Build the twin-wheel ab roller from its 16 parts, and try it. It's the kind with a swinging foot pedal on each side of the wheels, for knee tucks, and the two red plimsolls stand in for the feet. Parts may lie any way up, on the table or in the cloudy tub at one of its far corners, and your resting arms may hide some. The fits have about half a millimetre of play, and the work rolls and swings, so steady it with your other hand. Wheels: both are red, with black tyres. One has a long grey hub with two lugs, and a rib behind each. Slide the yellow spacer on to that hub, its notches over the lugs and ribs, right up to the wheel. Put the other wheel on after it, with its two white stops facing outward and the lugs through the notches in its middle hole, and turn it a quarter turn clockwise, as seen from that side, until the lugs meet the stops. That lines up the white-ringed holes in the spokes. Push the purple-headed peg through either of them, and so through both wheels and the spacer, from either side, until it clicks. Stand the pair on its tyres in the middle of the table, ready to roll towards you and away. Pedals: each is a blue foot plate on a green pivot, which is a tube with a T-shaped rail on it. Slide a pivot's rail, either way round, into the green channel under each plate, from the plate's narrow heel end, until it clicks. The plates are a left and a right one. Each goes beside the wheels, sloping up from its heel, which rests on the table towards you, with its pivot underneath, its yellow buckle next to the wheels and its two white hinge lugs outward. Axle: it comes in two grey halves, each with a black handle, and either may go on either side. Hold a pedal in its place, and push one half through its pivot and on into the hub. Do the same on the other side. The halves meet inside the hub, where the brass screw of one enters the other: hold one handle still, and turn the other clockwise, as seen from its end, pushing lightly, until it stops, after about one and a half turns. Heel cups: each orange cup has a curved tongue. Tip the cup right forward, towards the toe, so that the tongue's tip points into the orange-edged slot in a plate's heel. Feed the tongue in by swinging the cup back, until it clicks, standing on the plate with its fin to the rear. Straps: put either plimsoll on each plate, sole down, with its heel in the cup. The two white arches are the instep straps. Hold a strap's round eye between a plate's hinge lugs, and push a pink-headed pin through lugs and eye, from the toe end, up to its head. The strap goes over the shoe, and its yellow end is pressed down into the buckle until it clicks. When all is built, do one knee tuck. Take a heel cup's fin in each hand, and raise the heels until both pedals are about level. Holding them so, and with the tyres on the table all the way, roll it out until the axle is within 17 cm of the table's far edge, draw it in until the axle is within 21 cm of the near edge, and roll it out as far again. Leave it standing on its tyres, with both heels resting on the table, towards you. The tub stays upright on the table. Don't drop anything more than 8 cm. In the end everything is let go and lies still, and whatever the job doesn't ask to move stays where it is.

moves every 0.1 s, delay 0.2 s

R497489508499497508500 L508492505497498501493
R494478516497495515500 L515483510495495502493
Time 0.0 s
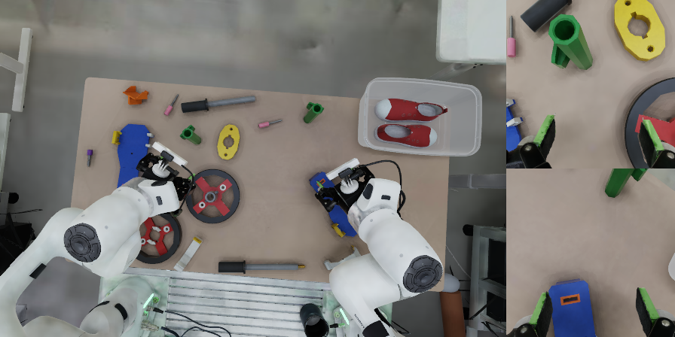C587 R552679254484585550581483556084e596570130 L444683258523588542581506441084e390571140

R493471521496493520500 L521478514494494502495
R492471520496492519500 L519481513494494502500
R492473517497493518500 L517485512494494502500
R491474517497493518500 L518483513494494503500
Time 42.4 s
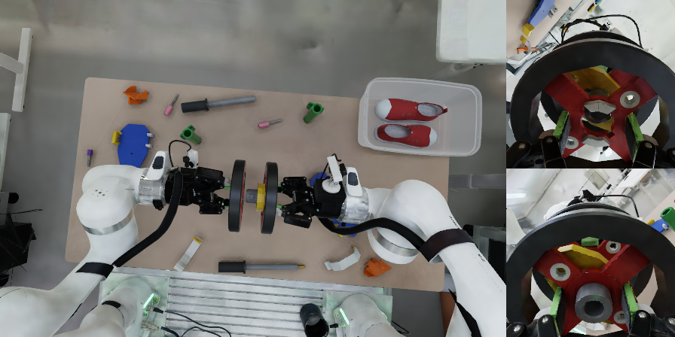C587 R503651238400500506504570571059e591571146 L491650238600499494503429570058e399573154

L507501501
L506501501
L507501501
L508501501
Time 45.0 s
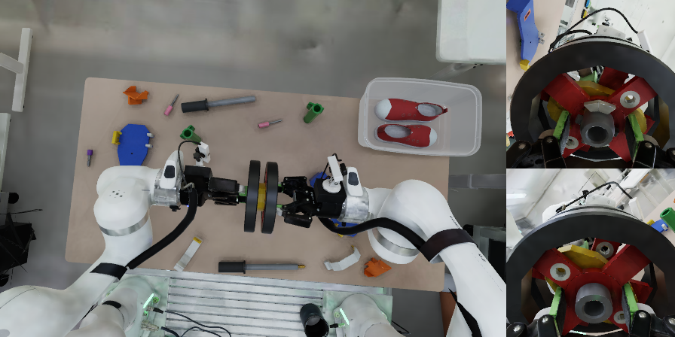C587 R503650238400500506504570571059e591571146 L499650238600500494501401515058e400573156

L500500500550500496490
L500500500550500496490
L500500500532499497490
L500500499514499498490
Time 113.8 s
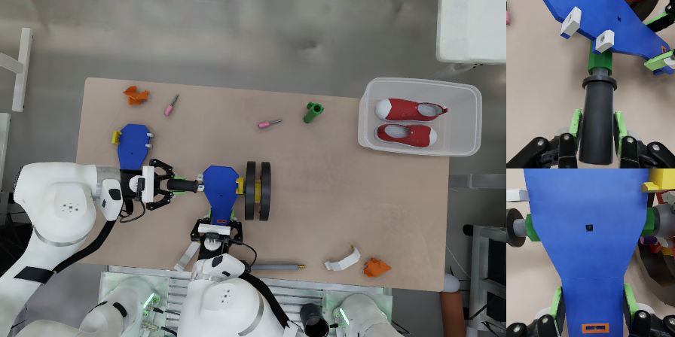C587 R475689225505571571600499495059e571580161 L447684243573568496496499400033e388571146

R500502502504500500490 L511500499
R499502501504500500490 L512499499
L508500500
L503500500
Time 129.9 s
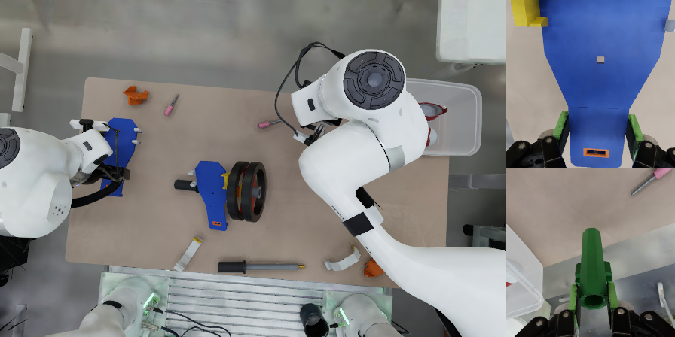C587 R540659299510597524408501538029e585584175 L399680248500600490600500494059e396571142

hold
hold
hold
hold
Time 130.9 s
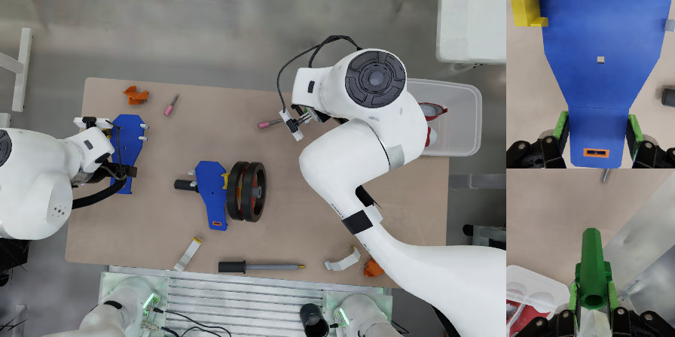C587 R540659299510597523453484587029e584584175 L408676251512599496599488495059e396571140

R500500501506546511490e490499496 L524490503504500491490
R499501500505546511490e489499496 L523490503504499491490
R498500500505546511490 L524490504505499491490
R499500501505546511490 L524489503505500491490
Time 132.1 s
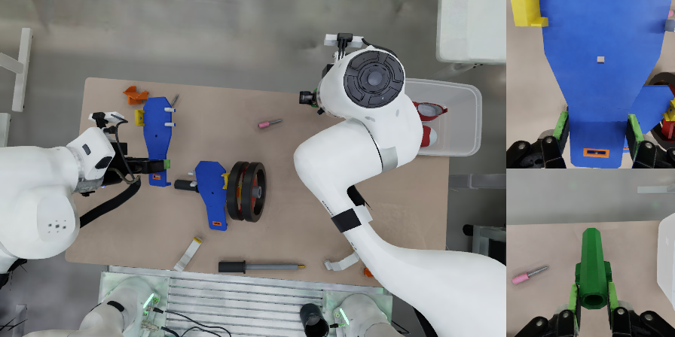C587 R540659299510597524598495480029e579583172 L439662258549586515587452493059e394571134

R476483484494512515490 L523490504504500490490
R477485485495512514490 L523489504504499490490
R477488487495511514490 L523489505505499491490
R477487486495511514490 L524490505505500491490
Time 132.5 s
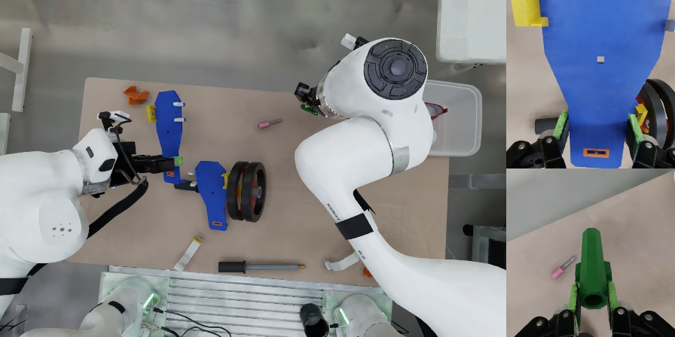C587 R531653293494598516590512459029e579582170 L449657260560577521580440490059e393571134

R477485485495512514490 L524490504504500491490
R477486485495512514490 L523490505504499491490
R476487485495512514490 L524489506505499491490
R477487487495512515490 L524489506505500491490
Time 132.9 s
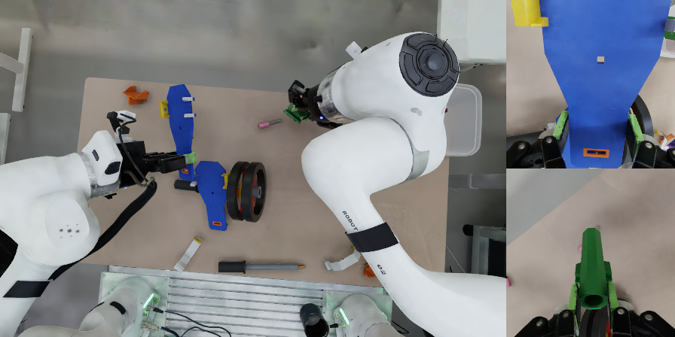C587 R521647287476596511577526442029e581580167 L459652262569567526572431487059e393571135

R477486486495511515490 L524490506504500491490
R478486486495511514490 L523489506504499491490
R477486486495512514490 L524489505505499491490
R476486486495512515490 L524489505505499491490
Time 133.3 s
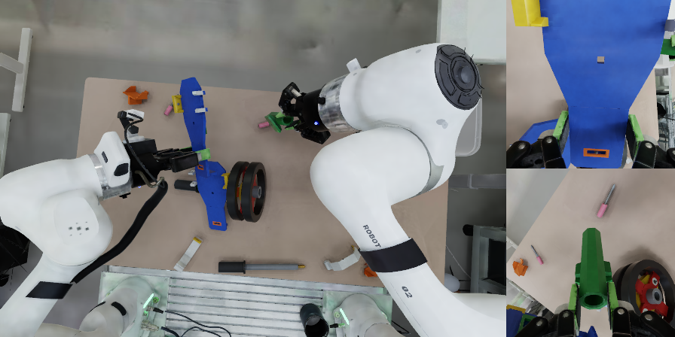C587 R511641281458590509559535427029e582578163 L469647265577556531562423483059e393571137

R487493492498507508490 L514494504503499495490
R490495493498506507490 L511495504503499496490
R487493493497508509490 L513493503503500495490
R486491491497508509490 L517493503503500494490
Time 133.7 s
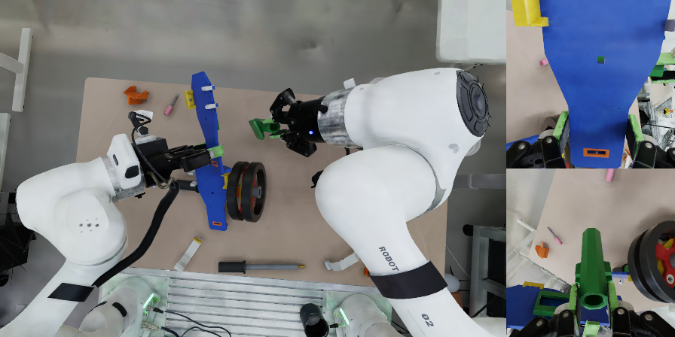C587 R504636276446583510544538418029e584575157 L475644266581547535555419479059e393571140

R493495495499504504490 L509498503501500497490
R493496497499503504490 L506497503501500498490
R493497498498504505490 L507496501502500497490
R493496496499504505490 L509496501502500497490
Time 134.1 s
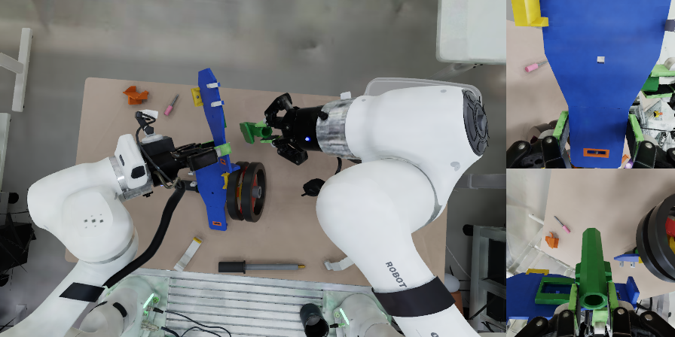C587 R500633274439578512534539414029e584574154 L480642267584541536550417477059e394571142

R494496496499504504490 L507499501501500498490
R494497497499503503490 L506497502501499498490
R494497497499503503490 L506497502502499498490
R494497498499504504490 L507498501502500498490
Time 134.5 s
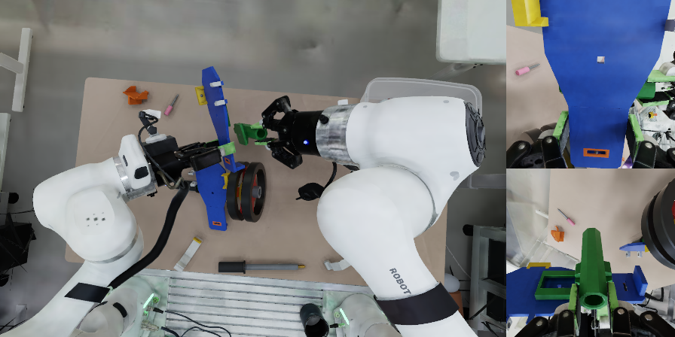C587 R497632272435575513527539412029e585573152 L483640268585537537547415476059e394571143

R496498497499503503490 L505498501
L502500501
hold
hold
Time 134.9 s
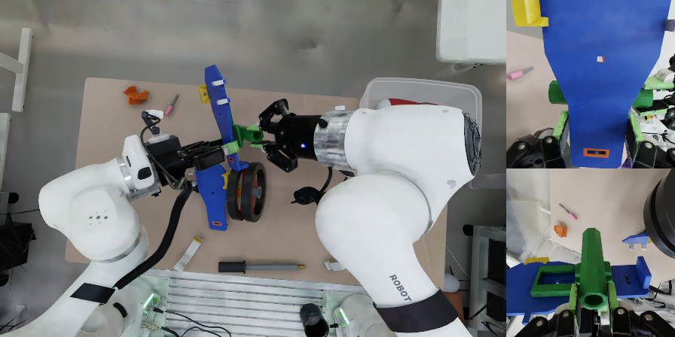C587 R495631271433573514523538411029e585573151 L485640268586535537546415475059e394571143

hold
R497499500
R494498499
R494498498
R495499499
R495499500
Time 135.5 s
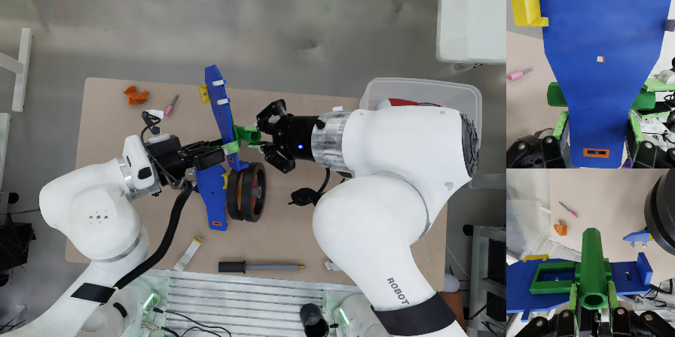C587 R493630270433573514522538410029e585573151 L485640268586535537546415474059e394571143

R495499500
R496498503
R497498506
R497497506
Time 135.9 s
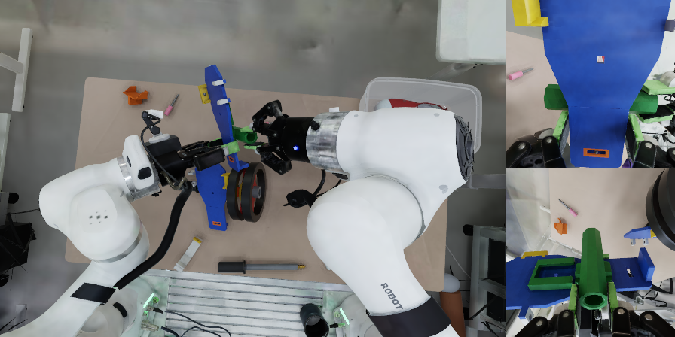C587 R492630270433573515522539410029e584573152 L485640268586535537546415474059e394571143

R498498506
R499497506
R498497506501500500490
R498497507
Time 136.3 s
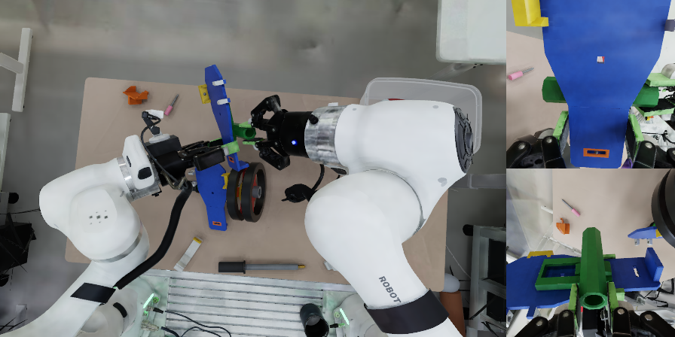C587 R491629273433573515522539410029e584574153 L485640268586535537545415474059e394571143

R498497507
R498497508
R499497508
R499497508501501501490
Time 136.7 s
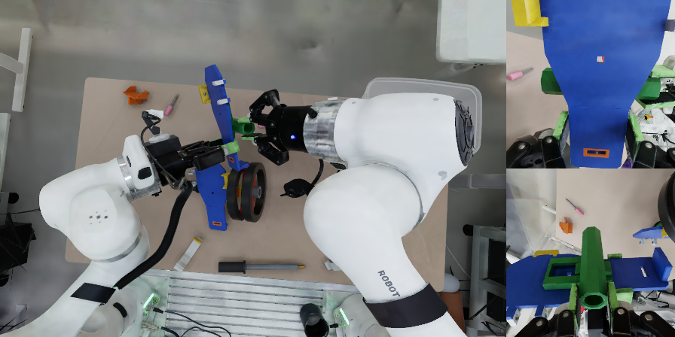C587 R491628275433573515522539411029e583575155 L485640268586535537545415474059e394571143

R499497508
R499497508
R498497508
R499497508
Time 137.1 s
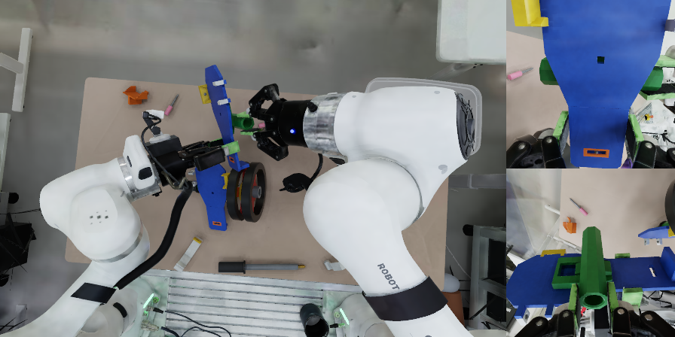C587 R490627277432572516521540411029e583575157 L485640268586535537545415474059e394571143

R499497508
R499497508
R499497507
R499497508
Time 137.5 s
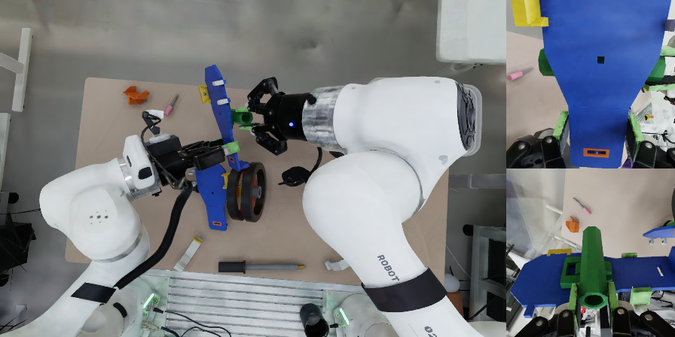C587 R490626279432572516521540411029e582576159 L485640268586535537546415474059e394571143

R499497508
R499497508
R499499504
R500499503
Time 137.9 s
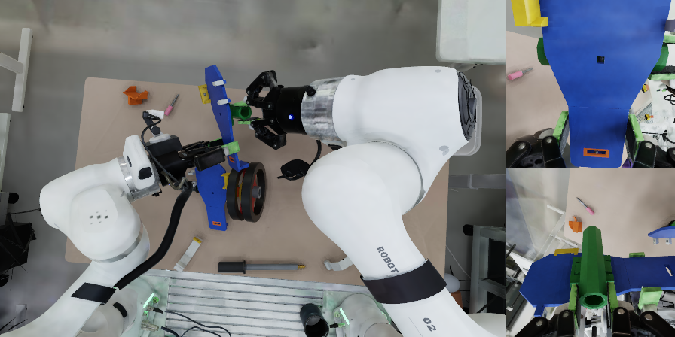C587 R489625282432572516521540411029e581577161 L485640268586535537546415474059e394571143

R500499503
R500499503
R500499503
R500499503
R500500503
R501500502
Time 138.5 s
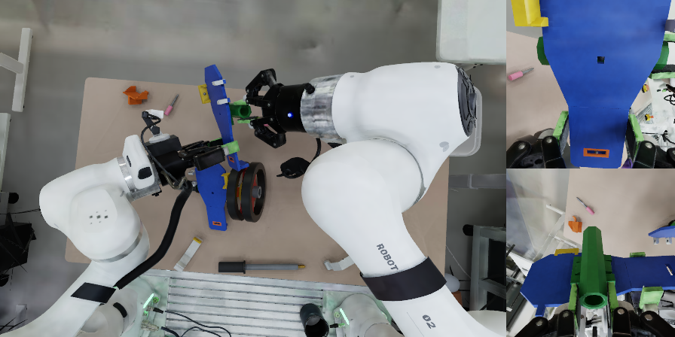C587 R489624282432572516522540411029e581577162 L485640268586535537546415474059e394571143

R501500502
R501500502501501500514
R501500502501501500512
R501500502501501500512
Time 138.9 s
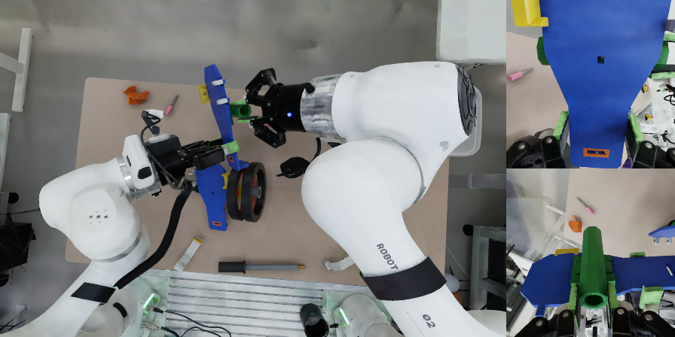C587 R489624282432572516522540411029e581577162 L485640268586535538546415474059e394571143

R500501499500500500505
L499499502
L499498502
L499499501
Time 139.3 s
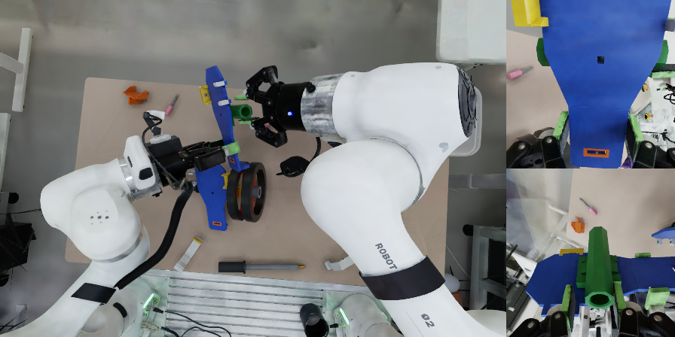C587 R489624283432572517521541411041e581577161 L485640268586535537546415474059e394571143

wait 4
R506494498
R512487495499499500500
R521478492499499500512
R525474493499499500512
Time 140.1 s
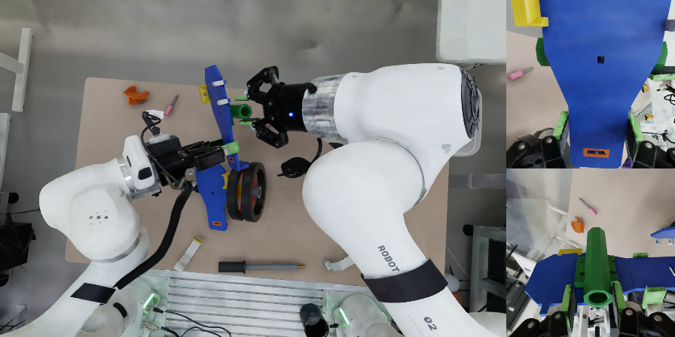C587 R491622282432572517521541411041e582577160 L485640268586535537546415474059e394571143

R515485496500500500509
R503497499
R496504501
R498501502
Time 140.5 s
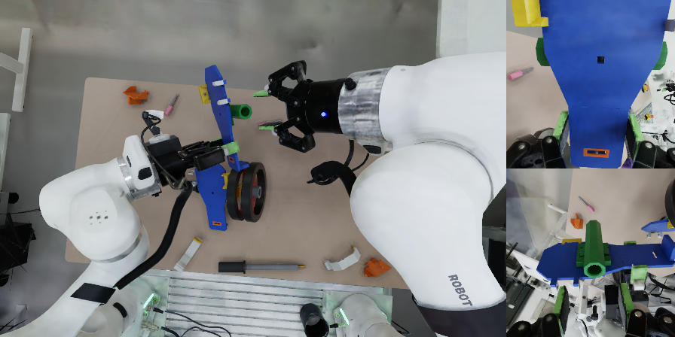C587 R498615280432572516521540411053e584575157 L485640268586535537546415474059e394571143

hold
hold
hold
hold
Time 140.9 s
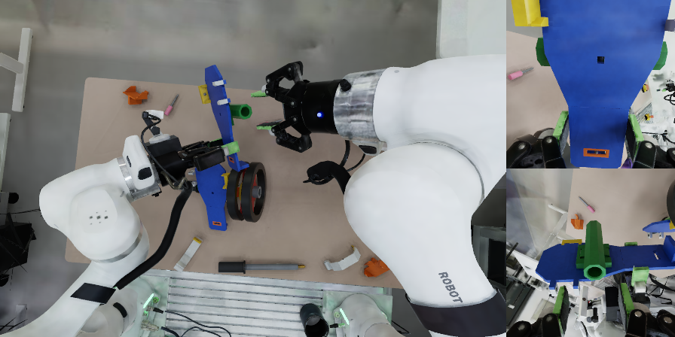C587 R497615280432572516521540411053e584575156 L485640268586535537546415474059e395571143

R497507487498500496500 L498497507501498504490
R494514474497501492500 L496495513501496509490
R493516466497503490500 L497492516501495511490
R497509479499503494500 L499496509500497507490
R498510482499502494500 L497498510500497507490
R497515477498502492500 L496497513501496510490
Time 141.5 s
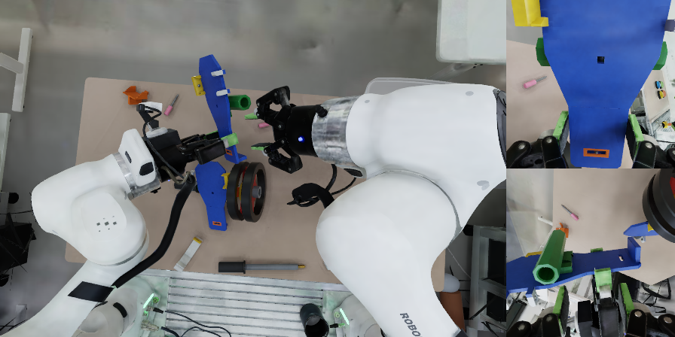C587 R495620269441579515524534409053e585573151 L483637273579544543557421476059e395571144

R492517467498502490500 L497493516501495511490
R496508479499502494500 L500497510500497507490
R499510482499502494500 L496498510500497507490
R498514477498502492500 L495496513501496509490
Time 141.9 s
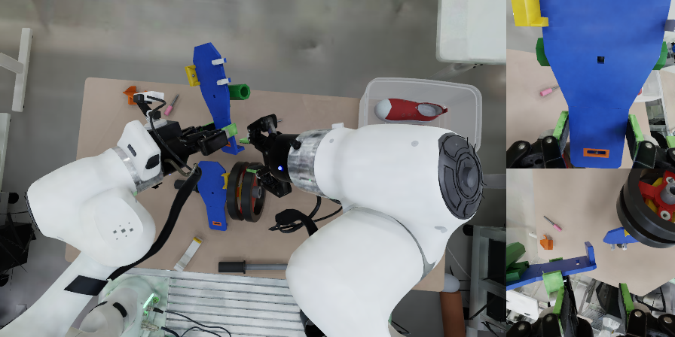C587 R493626258450586513525529408053e585572145 L481635278570553547567429479059e397571145

R492516467497503490500 L497492516502495511490
R495508479499502494500 L499497511501497507490
R499510482499502494500 L497498511500496507490
R498514477498502493500 L496496513501495509490
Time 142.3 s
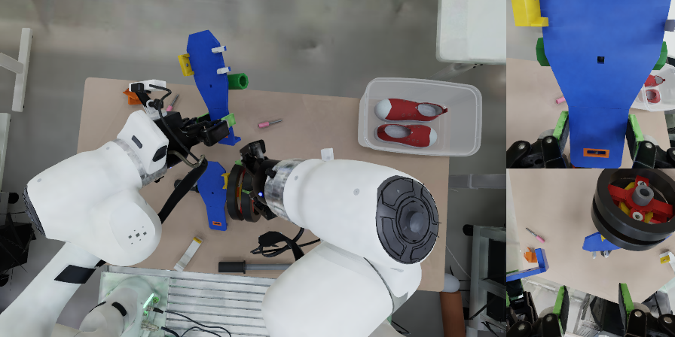C587 R491631248460591512526523406053e585571141 L479633282561560552577438482059e398572146

R493516467497502491500 L496492516501494512490
R496508480499502494500 L498496511501497507490
R499511483499502493500 L497497511501497507490
R496516477498502492500 L496496513501496509490
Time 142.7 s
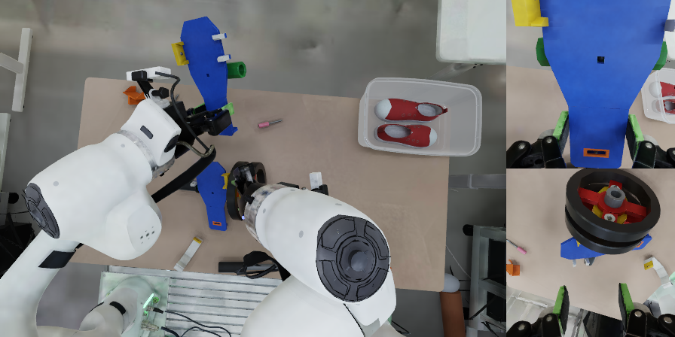C587 R489636238470595510525518405053e585571139 L477631287549567556585449486059e400572148

R491519468497502490500 L496493517501494512490
R496510483499502494500 L497495511500497507490
R498511486499502494500 L500499504
R496516480498502492500 L501502500
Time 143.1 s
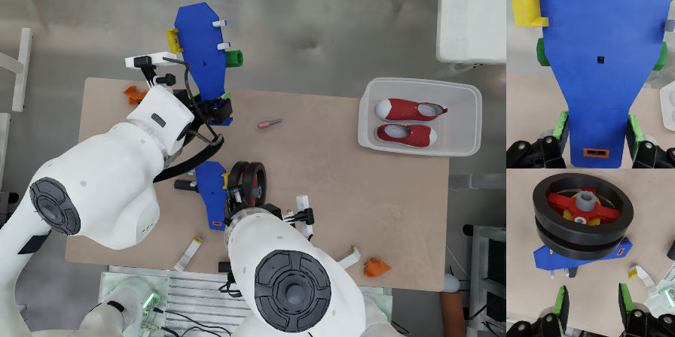C587 R487642228481598507525512404053e584571138 L475629292537571559591460490059e400572150

R491522470497503489500
R495511484498502494500
R497511487498501494500
R497517481497502491500
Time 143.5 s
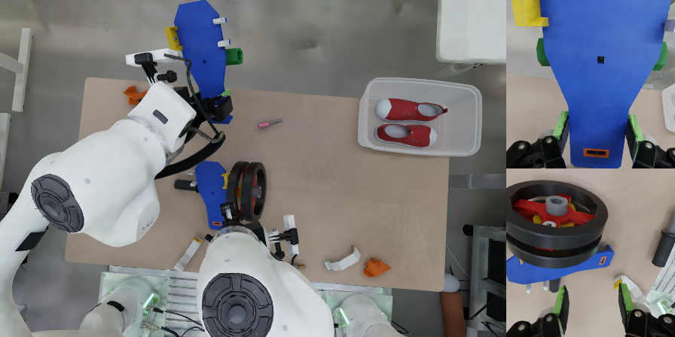C587 R485649219493600504523506403053e581571139 L476629292538571559591460490059e400572151

R491525472497503488500
R493513486499502494500
R497512490499501494500
R497518483498502491500
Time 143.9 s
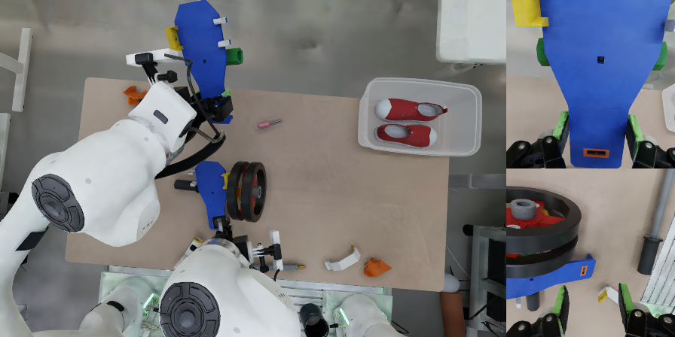C587 R483657211506600500520499402053e577573143 L476630292538571559591460490059e400572151

R491527474497503488500
R492515487498502493500
R496512490498502494500
R497518484498502491500
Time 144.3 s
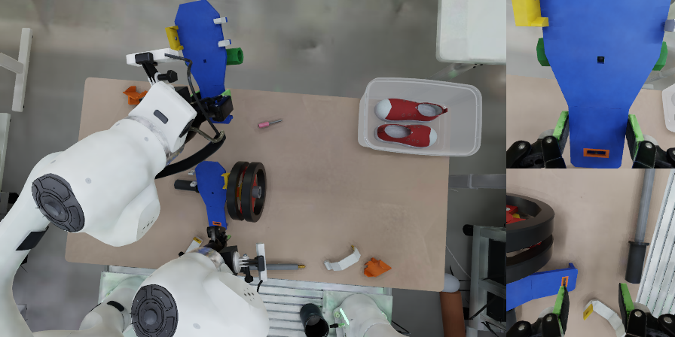C587 R481665203518598496517493402053e571575148 L476630292538571559591460490059e400572151

R492529476497502488500
R492518488498501493500
R495513491498502493500
R497517484498503491500
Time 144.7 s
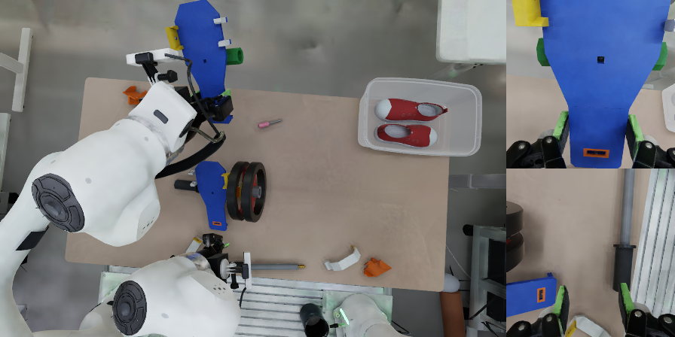C587 R479674196530595492513487402053e564580153 L476629292538571559591460490059e400572151

R491527477497502489500
R492519488499501493500
R497509493499501494500e483510499
R498508491499501494500e484508495
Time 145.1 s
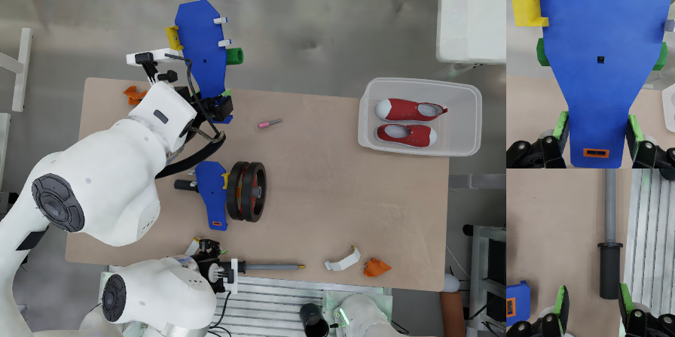C587 R477683189542590487508483402053e556585158 L476629292538571559591460490059e400572151

R495513488498501494500
R495512493499502496500
R498507497499501497500
R498504494
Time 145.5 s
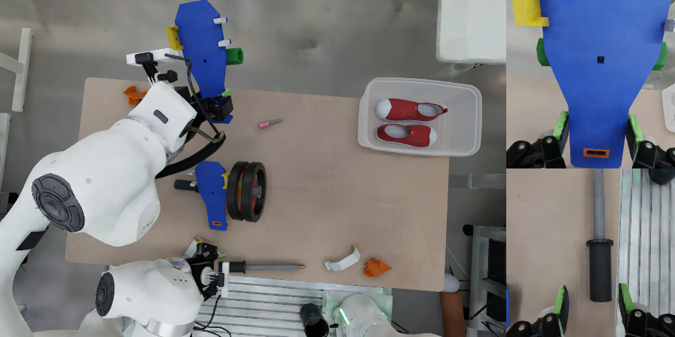C587 R477687185549586485505480402053e550589158 L476629292538571559591460490059e400572151

R498505494500500497500e490504492
R499505496500501497500e489504492
R497506495499501498500
R497506495499501498500
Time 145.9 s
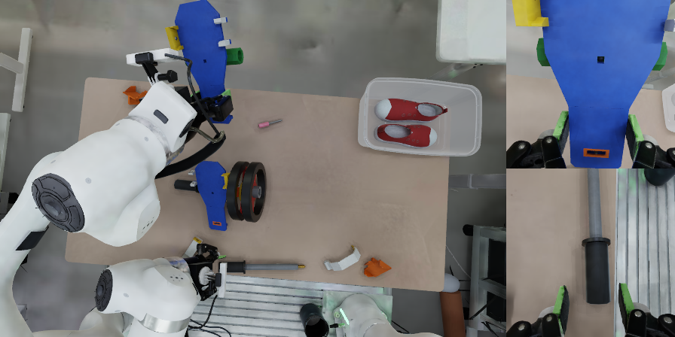C587 R476689183552584484503480402053e547591158 L476629292538571559591460490059e400572151

R499503499
hold
Re498499493
Re498498493
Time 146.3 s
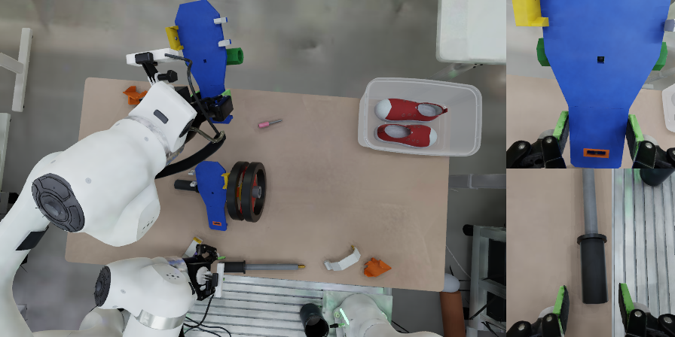C587 R476691182553583483502478402053e545593157 L476629292538571559591460490059e400572151

hold
hold
hold
hold
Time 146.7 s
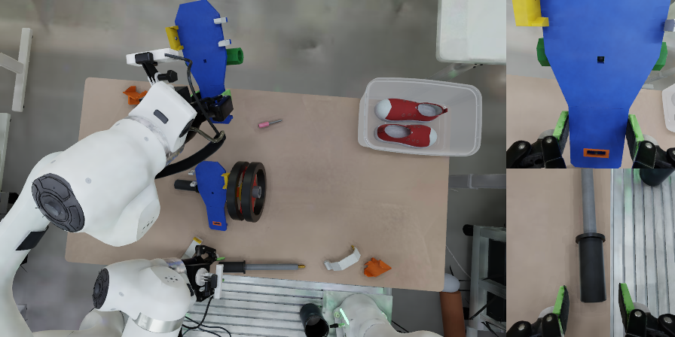C587 R476691182553583483502479402053e544593156 L476629292538571559591460490059e400572151

hold
hold
hold
hold
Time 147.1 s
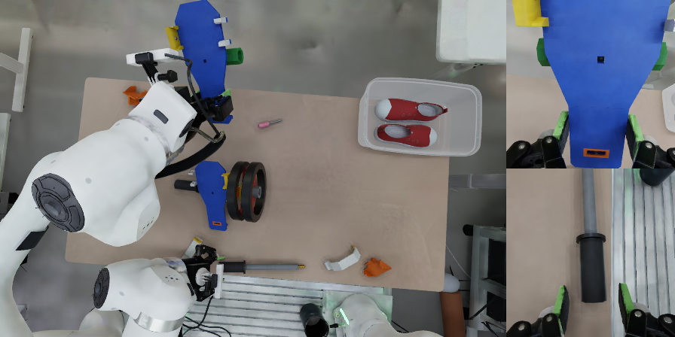C587 R476691182553583483502479402053e544593156 L476629292538571559591460490059e400572151

hold
R506508498
R511516496501499500500
R512519495
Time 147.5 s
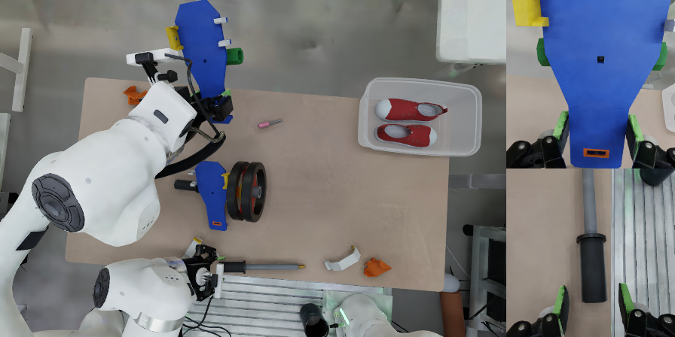C587 R476691182553583483502479402053e545592155 L476629292538571559591460490059e400572151

R510515496
R508511498e499496490
R508512499e498497489
R503507498500500500460
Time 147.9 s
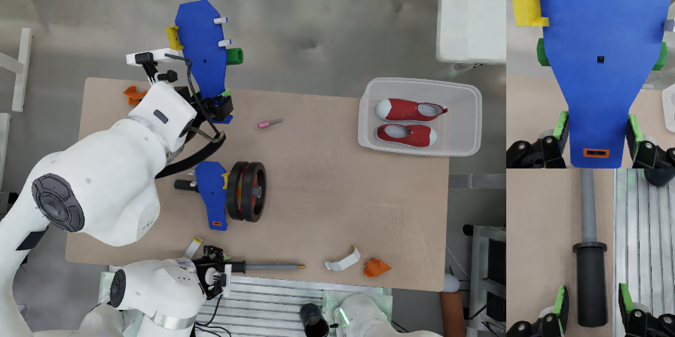C587 R481698180553583484503479402053e546591154 L476629292538571559591460490059e400572151

R501502499500500500460
R500499501500500500460
R500499500500500500461
R500500499500500500467
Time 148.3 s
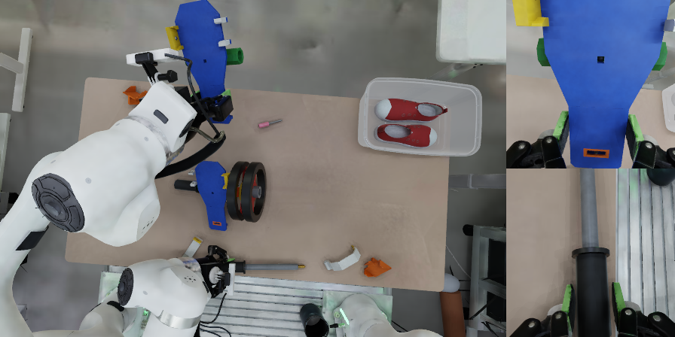C587 R482700180553583484503480402033e546590152 L476629292538571559591460490059e400572151

R500500500500500500467
R500500500500500500467
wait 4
R500491500
R500482500
R500461500
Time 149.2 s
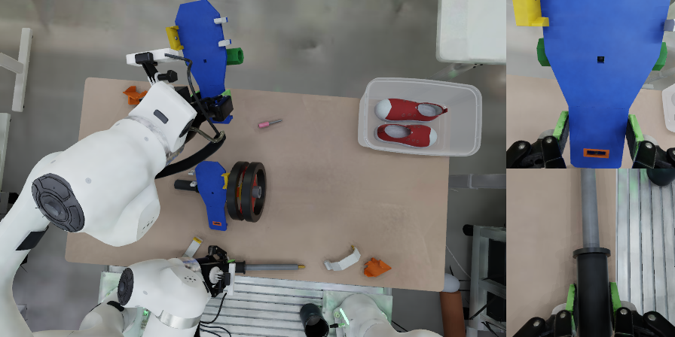C587 R482700180553583484503480402033e547589151 L476629292538571559591460490059e400572151

R500448500
R500443500
R500446499e506493488
R500472499e500498492
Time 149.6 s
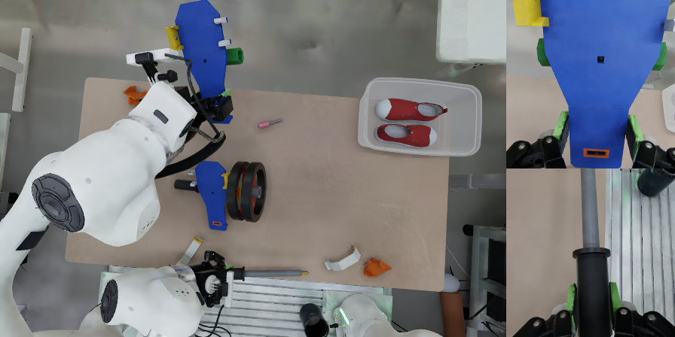C587 R482680180553584485503480402033e550586149 L476629292538571559591460490059e400572151

R499492499
R500505500
R500502502
hold
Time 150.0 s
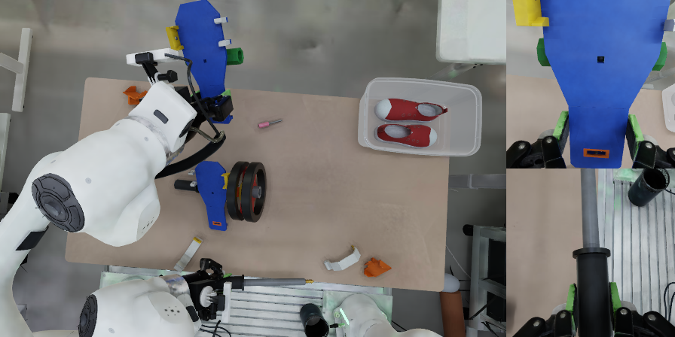C587 R482673180553583484503480402033e551585147 L476629292538571559591460490059e400572151

hold
hold
hold
R512494505496495503490
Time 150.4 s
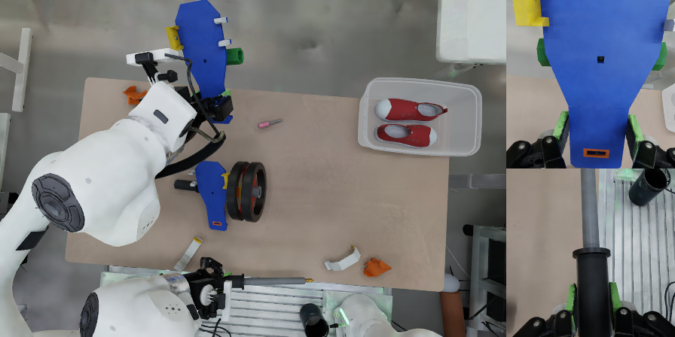C587 R482672180553583484503480402033e553583147 L476629292538571559591460490059e400572151

R525488509492489507490
R523489508495493507490
R523491506495493506490
R523493506492488507490
R520493508494492506490
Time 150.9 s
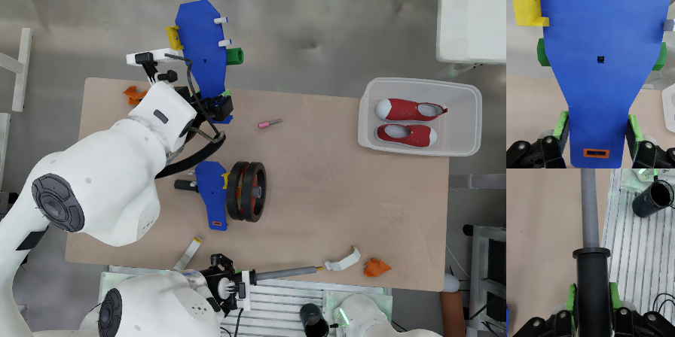C587 R490668182548586483518471406033e562578145 L476629292538571559591460490059e400572151

R522488508494493507490
R523490505492489507490
R521493507494493506490
R522490508494493506490
